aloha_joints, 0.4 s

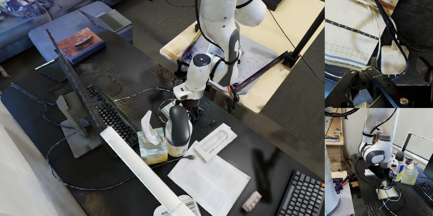R joints 1 22 10 -160 8 195 -11, 397 75 33, 21 6 -98, -24 97 1, 65. Camera 860 320 951, -40 -35 -85, -66 75 0
[0.018, 0.386, 0.178, -2.798, 0.138, 3.412, -0.184, 0.74]

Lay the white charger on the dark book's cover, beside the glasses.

[0.050, 0.439, 0.150, -2.774, 0.152, 3.452, -0.200, 0.74]
